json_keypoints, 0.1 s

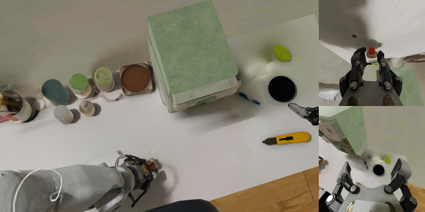R 355 -452 235, 88 36 -30, 37 -93 -1, 120. L 297 -8 33, 14 -43 -89, 95 32 -1, 30. Camera 195 -18 1213, 22 -7 -97, -29 -96 0
{"right": {"points": [249.2, -495.3, 270.6, 329.2, -387.2, 235.7, 381.5, -517.2, 234.3]}, "left": {"points": [280.9, 43.5, 139.9, 321.0, -0.3, 32.7, 273.5, -16.3, 33.1]}}

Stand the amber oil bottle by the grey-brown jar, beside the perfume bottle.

{"left": {"points": [291.8, 45.8, 166.8, 322.6, -0.3, 59.9, 305.4, -10.4, 61.2]}}
